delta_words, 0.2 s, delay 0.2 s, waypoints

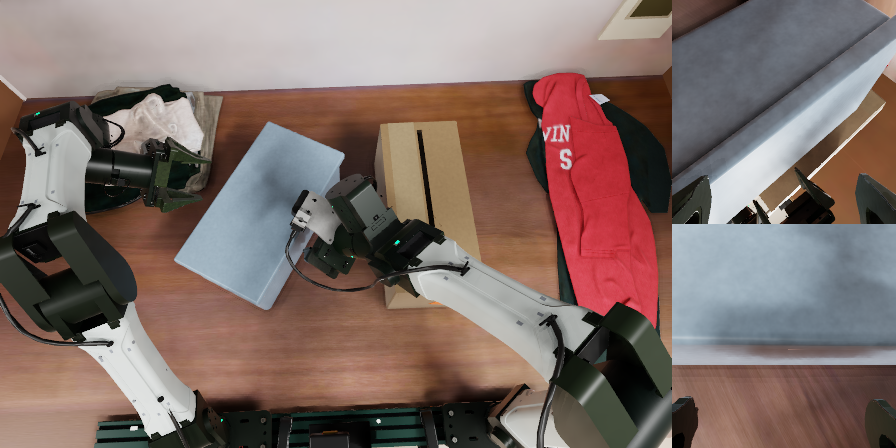R -41 660 247, -54 76 36, 47 -8 88, 73. L -259 631 346, 78 60 17, 35 -64 69, 71. Camera 798, -2 93 38, 100 2 0

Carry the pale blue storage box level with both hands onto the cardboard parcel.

R left 7 up 8 away 4 tipaway 1 tipleft 1 close 1 L left 1 up 3 away 3 tipaway 2 close 1
